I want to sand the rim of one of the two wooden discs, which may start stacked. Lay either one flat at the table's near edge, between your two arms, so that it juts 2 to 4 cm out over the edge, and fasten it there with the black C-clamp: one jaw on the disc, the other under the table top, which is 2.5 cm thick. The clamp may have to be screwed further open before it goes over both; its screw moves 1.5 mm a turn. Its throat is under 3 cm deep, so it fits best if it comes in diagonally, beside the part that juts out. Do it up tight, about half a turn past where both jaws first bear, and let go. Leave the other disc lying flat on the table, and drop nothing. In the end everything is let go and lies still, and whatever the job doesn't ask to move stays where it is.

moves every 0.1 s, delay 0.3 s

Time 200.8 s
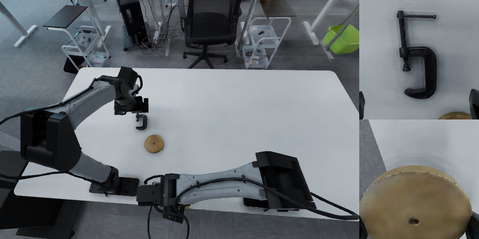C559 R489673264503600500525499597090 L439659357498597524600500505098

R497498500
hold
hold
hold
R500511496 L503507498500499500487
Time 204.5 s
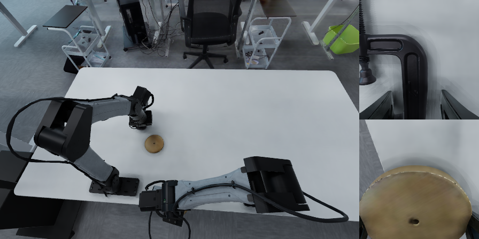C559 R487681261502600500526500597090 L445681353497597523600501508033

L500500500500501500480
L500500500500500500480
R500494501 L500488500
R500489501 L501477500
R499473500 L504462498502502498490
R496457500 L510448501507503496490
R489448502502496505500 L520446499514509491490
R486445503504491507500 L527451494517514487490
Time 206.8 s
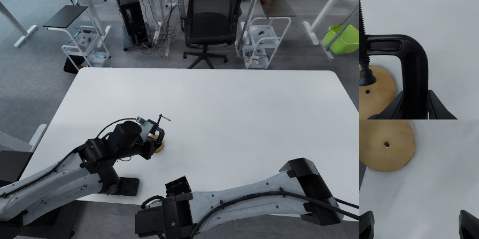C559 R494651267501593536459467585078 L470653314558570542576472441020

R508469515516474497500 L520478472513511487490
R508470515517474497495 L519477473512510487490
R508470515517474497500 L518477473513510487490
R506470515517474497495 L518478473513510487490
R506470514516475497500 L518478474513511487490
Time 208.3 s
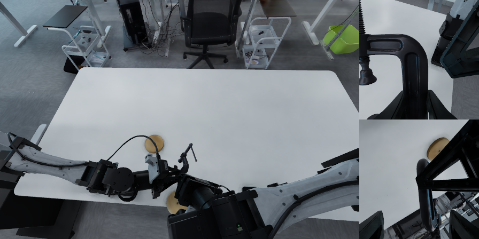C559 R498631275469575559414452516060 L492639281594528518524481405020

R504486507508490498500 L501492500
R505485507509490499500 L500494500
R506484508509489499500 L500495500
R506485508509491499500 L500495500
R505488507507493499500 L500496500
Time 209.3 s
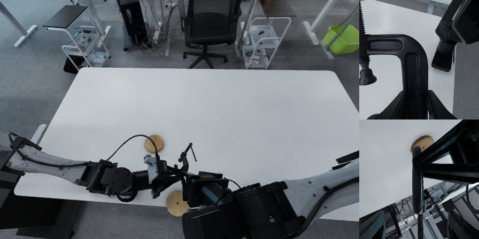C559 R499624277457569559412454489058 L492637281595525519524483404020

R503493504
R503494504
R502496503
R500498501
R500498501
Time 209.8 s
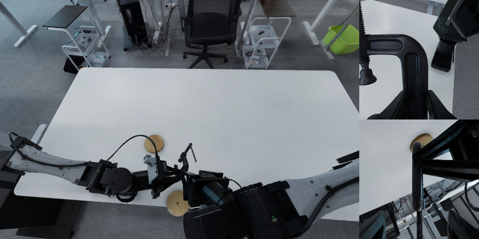C559 R500623278456567560412454488058 L492637281595525519523483404020

hold
hold
hold
hold
R497501502
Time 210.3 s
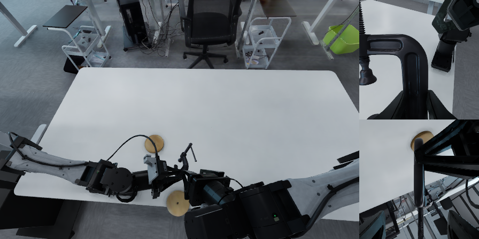C559 R500623278457567560412455487058 L492637281595525519523483404020

R494504505
R490511509
R489518511
R491527511500498496500
R493529509500497494500
R496526505500496494500
R496525503499496494500
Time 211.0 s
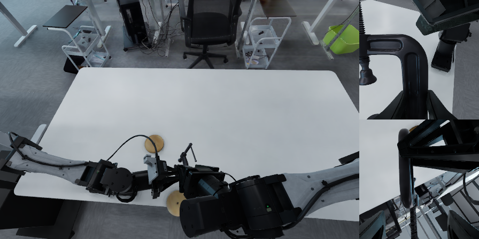C559 R497623283455564562414449490058 L492637281595525519523483404020

R496524502499497494500
R496523502499497494500
R497524501499498494500
R498522500499498495500
R500516500498498495486
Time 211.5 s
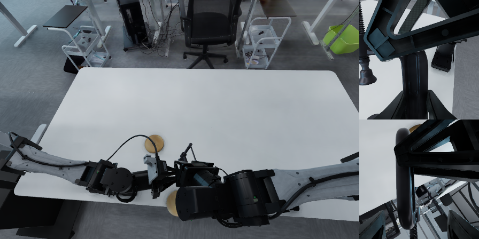C559 R494627286454564562414450489058 L492637281595525519523483404020

R501511502498498496486
R501510500498498496493
R500510498499497496500
R500509496498497497500
R500509497498498497500
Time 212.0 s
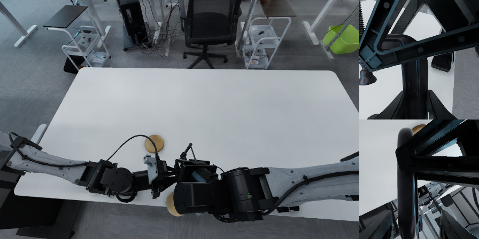C559 R494629288456565562413451489045 L492637281595525519523483404020

R500509497498498498500
R500509497498499498500
R500508497
R501508498
R501507499
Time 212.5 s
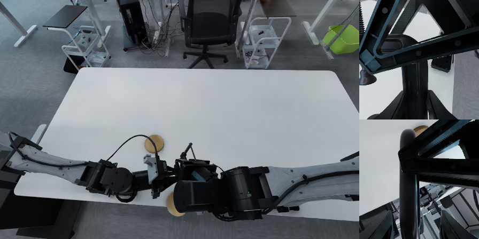C559 R494629288456566561413452488045 L492637281595525519523483404020

R501506499
R500503500
hold
hold
hold
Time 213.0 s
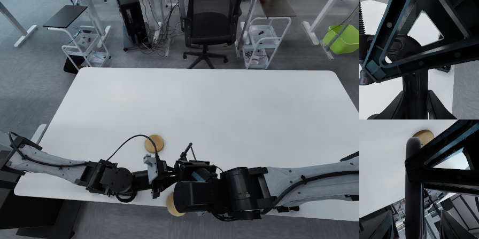C559 R494631288456567560412453488045 L492637281595525519523483404020

hold
R500500500501500500460
R500500500501500500460
R500500500500500500479
R501500500500500500487
R501500500501500500487
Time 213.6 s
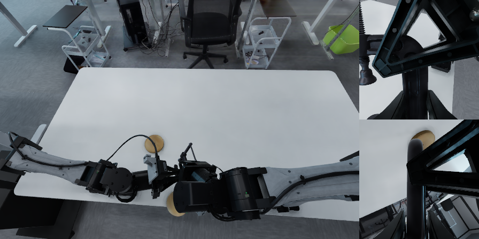C559 R494631287456567560412454488018 L492637281595525519523483404020

R501500500501500500487
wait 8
L500499501500500500524
L500499501500500500524
L500500500500500500519
R496492500 L500508500
R496492500 L500510501501500503500
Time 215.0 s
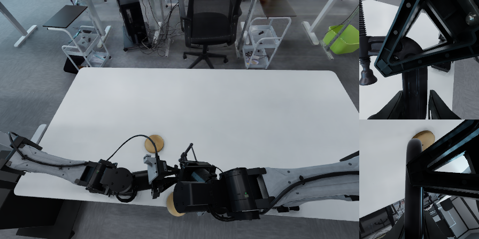C559 R494633288457567560412455487013 L492636281595524519523482404033

R496492500 L500510500500500503500
R496492500 L488507497500500503500
R496493499 L477503495
R496493499 L470496497499499502500
R496493500 L469491502497497502500
R501498490502499499490 L476489508492494506494
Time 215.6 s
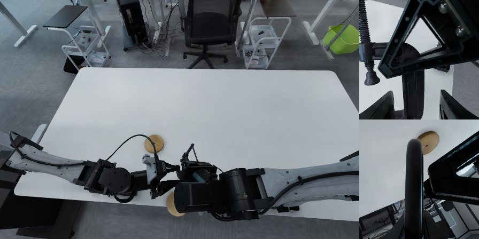C559 R495633288458568561411456487013 L490636280595526518523484404043

R505505480504497496490 L483489511489493510494
R510512469506496492490 L491493511487493511491
R512516465508496491490 L495499507487495512494
R513518465509497491490 L497503503488498512500
R512517466510498492490 L498504501488500513494
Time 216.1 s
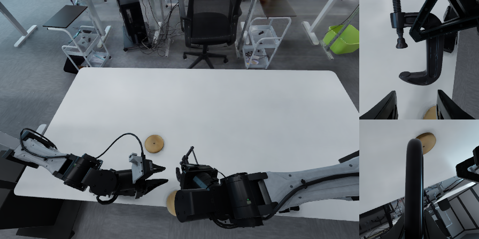C559 R495632284457567561411458483013 L479636281590539520528485405036

R512515466510499493490 L499503501488500513494
R511515466510499494490 L499504500488501513500
R511515465510499495490 L499504500489501512494
R511515465510499495490 L499504500489501512494
R511516464509498495490 L499503500490502512500
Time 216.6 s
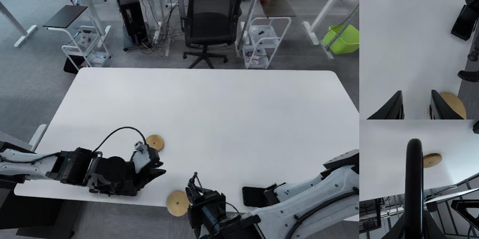C559 R501639267462566565408477469013 L477638287578559522540481410027

R511518465509498495490 L499503501490502513495
R511521465510497493490 L499503502490502514495
R510521470509498493490 L500502501490502512500
R507529477506500496490 L500503502490501512494
R504536482503501498490 L499503503489501514494
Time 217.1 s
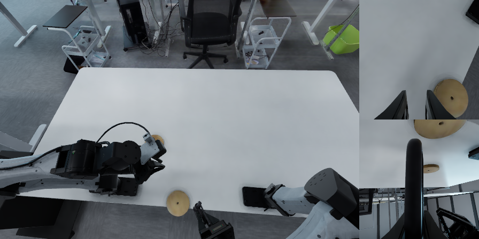C559 R506644251465561571409494460013 L476641290563576517548479415018

R504533489502502498490 L500501503491501511500
R503536493503502497490 L501501503492501510500
R502541496503502497490 L499502504491500511500
R502540498503501497490 L499501504492500510500
R506538502504501495490 L500500504492500510489
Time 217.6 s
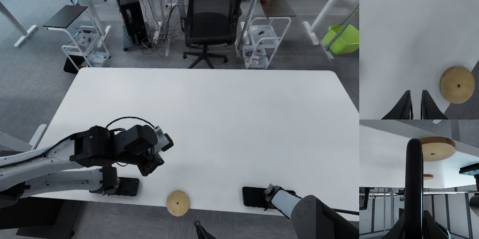C559 R505655241464558573410498457013 L475643293544589509556481419011

R510534506505501494490 L499502503492500510489
R511534508506501494490 L500500504493499509500
R512530509506501494490 L500500503494500507500
R516523513505501494490 L500498501496500503500
R519517515505500494490 L501498499
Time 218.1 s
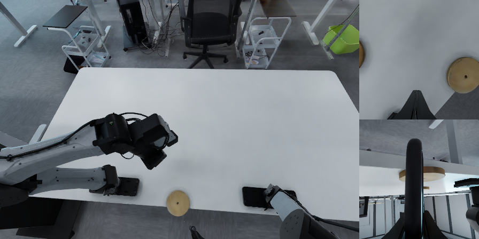C559 R502665238463559572409494458013 L474645296528596502561484422000

R520513517505500494490 L500497498
R519510516504500495490 L500497498
R518508514504500496490 L500497498
R518506514503500496490 L500497498
R517504513502500497490 L501498498
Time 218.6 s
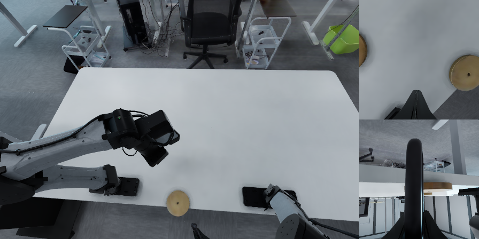C559 R504672239464558573409497458013 L473646297522598499563485423000

R515502511502501497490 L501499498
R513501509502501497490
R512501508502501497490
R512501508502500497490
R512501508502500497490
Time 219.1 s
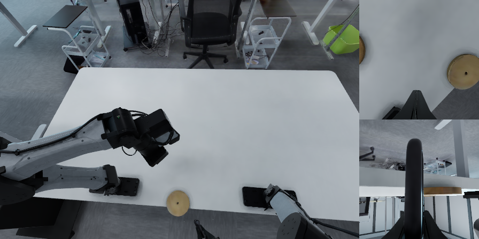C559 R506674242465558574409499458013 L474645297523597498562483424000

R510501506
R506501504
R503500502
R502500501
hold
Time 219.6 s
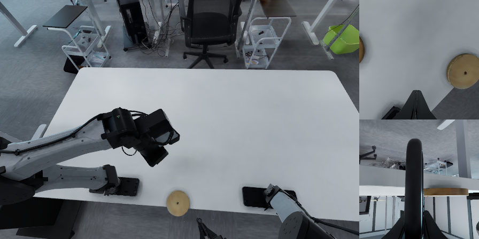C559 R509674243466558574409501458013 L474645297523597497562483424000

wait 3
L504500491499501500500
L509501481497501501500
L515502470496500501500
L518502464495498500500
L519502462494496500500
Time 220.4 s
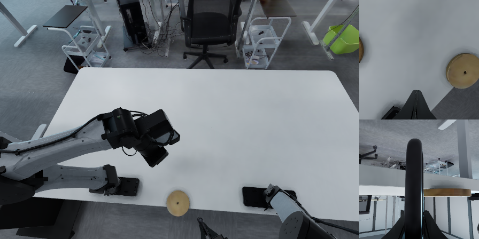C559 R509674244467558575409502458013 L474645295523597497561483423000

L520501463494495500500
L521501462494494500500
L521501462494494500500
L520501462494494500500
L520502461493495500500
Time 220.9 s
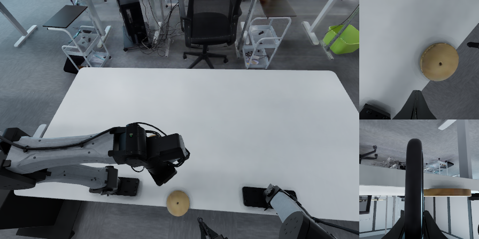C559 R509674244467558575409502458013 L480646282521597491558480421000

L520502461493495500500
L520502461493495500500
L519502460493496501500
L518501463494496501500
L513501473495496501500
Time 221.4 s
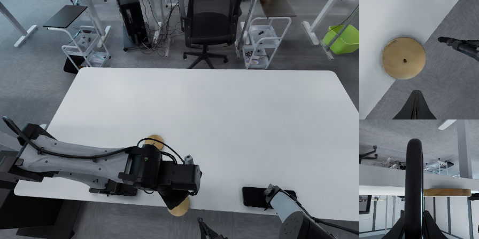C559 R509674244467558575409502458013 L489647264521596484558474423000

L511501478496496500500
L510501480496497500500
L510501480496498500500
L508501482497498500500
L507500485497498500500
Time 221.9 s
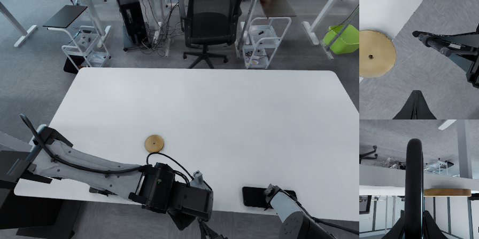C559 R509674244467558575409502458013 L495648252520596479560471425000

L506500487
L506501489
L506501488
L506501488498499500500
L505501489
